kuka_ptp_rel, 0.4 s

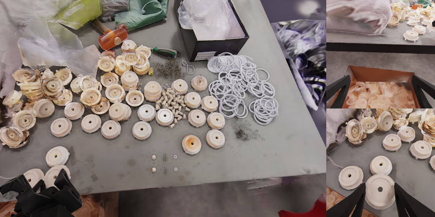R joints -44 -2 36 -57 -23 -6 44, 643 24 66, 70 34 -63, 42 -91 -2, 46. L joints -5 -4 2 106 6 0 -32, 442 227 48, 94 -1 -35, 0 -100 3, 98. Camera 630 -205 510, 37 -10 -92, -9 -99 7

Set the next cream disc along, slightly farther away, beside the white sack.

R: PTP_REL {A1 0.54, A2 0.46, A3 3.48, A4 1.41, A5 -2.16, A6 0.50, A7 -3.09}
R: GRIP(35.5)
